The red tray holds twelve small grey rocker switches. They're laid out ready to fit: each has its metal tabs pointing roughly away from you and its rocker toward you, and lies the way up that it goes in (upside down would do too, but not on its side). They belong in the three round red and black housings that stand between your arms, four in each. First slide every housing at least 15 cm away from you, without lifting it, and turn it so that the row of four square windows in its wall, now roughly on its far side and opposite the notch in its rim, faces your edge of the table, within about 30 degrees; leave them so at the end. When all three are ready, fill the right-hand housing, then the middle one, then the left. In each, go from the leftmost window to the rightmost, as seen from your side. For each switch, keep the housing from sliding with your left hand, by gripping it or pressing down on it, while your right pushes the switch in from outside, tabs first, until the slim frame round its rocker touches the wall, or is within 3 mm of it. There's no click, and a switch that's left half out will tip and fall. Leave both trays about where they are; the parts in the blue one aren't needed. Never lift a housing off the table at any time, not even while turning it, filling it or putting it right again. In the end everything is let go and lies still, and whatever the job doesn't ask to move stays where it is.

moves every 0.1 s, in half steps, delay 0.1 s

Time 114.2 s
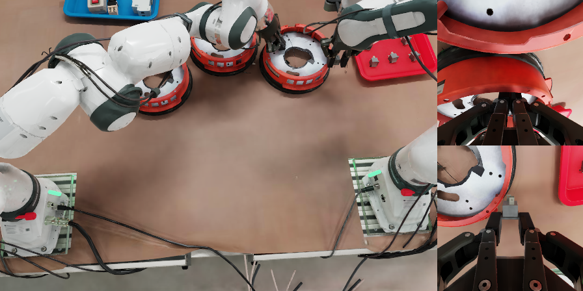C570 R587744405505600494600495499024e631601329 L553760434548587512510482598000e436671349

R407486439506522511490 L496524503
R409486440506522511490 L495528502
R409486440506522511490 L495530502
R413486441506520511490 L494532499
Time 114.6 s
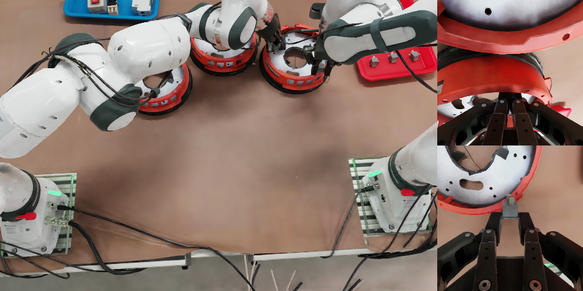C570 R572743396505600496599495487024e629601327 L553760434548587512509481598000e435671349

R411486440506520511490 L492536498
R411488440507522510490 L490538498
R412488443505522509490 L488540497
R417508450505520509490 L486544496
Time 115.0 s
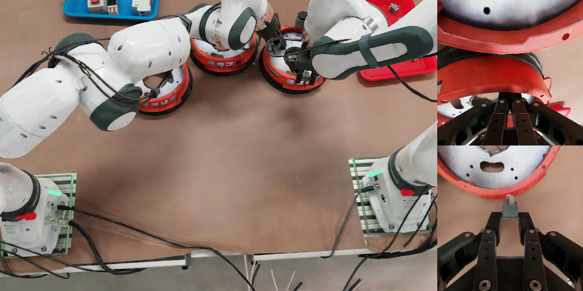C570 R562743389504600499598496479024e627601326 L554760435549586512509481598000e435672349

R423526457502518510490 L485548495
R444550474500514509490 L482552496
R461568484497510507490 L478556494
R477560492497506507490 L479556492
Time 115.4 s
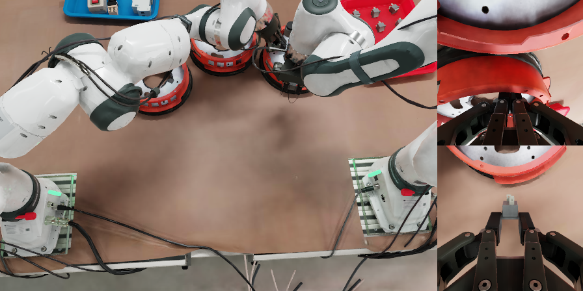C570 R554747384503600501596498473024e624602327 L554760435550586512509481598000e435672349

R486558498497504507490 L477560492
R488550503497504505490 L476564491497500505500
R491542505499504506490 L474566490497500505500
R495530515499504506490 L472568489495502506500
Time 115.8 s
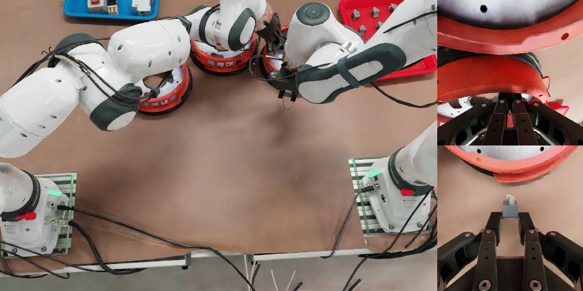C570 R553755383503600500596498472024e618603333 L554760435551585513508480598000e435672349

R498518523500504504490 L470572488495502506500
R501510527 L468574487495502506500
R500502529 L468576487495502506500
R499500530 L467580487494502508500
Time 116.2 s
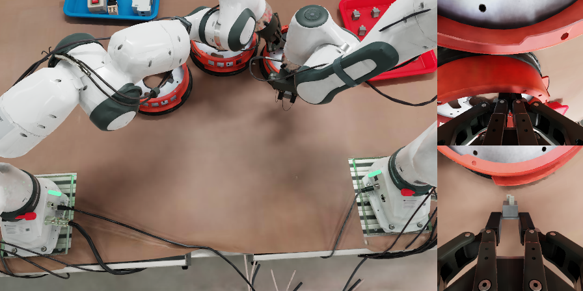C570 R553757385502600499596497470024e616603336 L554760435551585513508480598000e435672349

R500498529 L465582486494502508500
R501500522 L463586485496500509500
R500502518500496504490 L462590487496500509500
R500502513500496504490 L461590484496502509500
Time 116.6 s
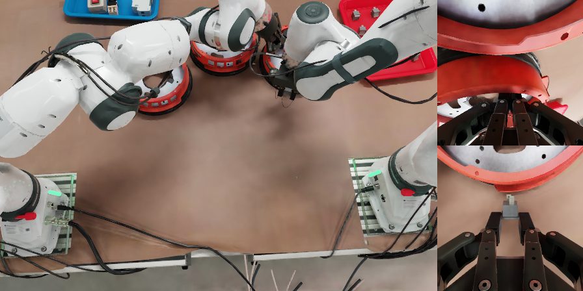C570 R553757387502600499595498469024e616603336 L554760435552584514508479598000e435671349

R500502513500496504490 L461590484495502511500
R499502513 L461590484493502510500
R499502513 L461590484493502510500
R498502510 L461590484493502510500
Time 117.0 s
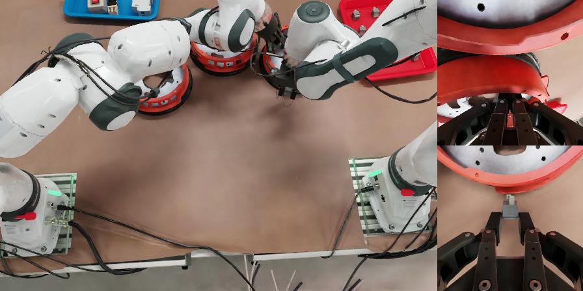C570 R554757388502600500596498471024e616603336 L554760436552584514508479597000e435671349

R497502505 L461590484493502510500
R496502500 L461590484493502510500
R495500496 L461590484493502510500
R495500496 L461590484493502510500
